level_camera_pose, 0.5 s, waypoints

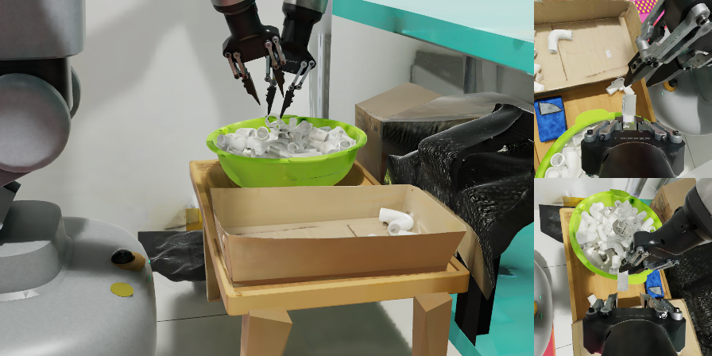R 5 251 1123, 29 89 35, 95 -30 -2, 39. L 14 300 1179, -25 96 -15, -97 -24 10, 19. Camera 477, 0 33 94, 100 0 0
R501563531529589535595470498039 L503575545475596485403476510019

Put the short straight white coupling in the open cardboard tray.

R501570536529589535595469499040 L503575545475596485403476510004
